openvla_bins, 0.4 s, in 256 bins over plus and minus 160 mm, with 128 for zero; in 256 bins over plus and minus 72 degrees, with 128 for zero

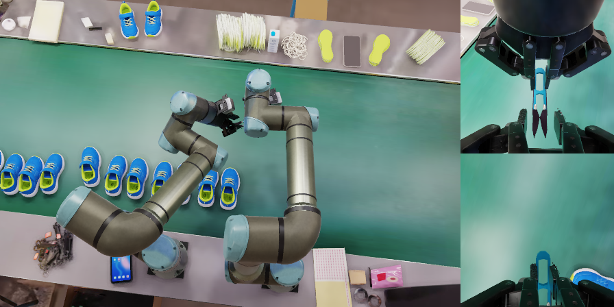R 84 -122 1613, 0 31 95, 23 92 -31, 17. L 20 -112 1593, 56 14 82, 23 92 -31, 35. Camera 1714, 0 -32 -95

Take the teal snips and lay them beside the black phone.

128 128 128 128 128 128 1 131 128 132 128 128 128 103
